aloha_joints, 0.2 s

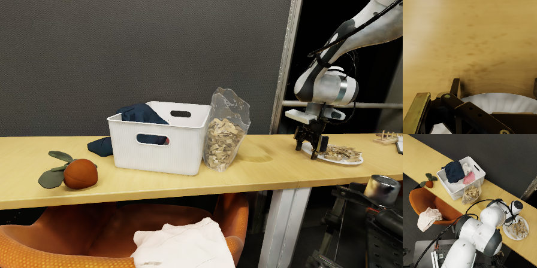R joints -28 54 -14 -93 26 143 70, 512 -432 -16, 4 5 -100, 80 -60 0, 88. Camera 346 421 292, 62 -72 -31, -74 -67 6
[-0.493, 0.940, -0.241, -1.619, 0.447, 2.500, 1.213, 1.00]

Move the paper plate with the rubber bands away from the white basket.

[-0.499, 0.938, -0.243, -1.618, 0.447, 2.491, 1.209, 1.00]
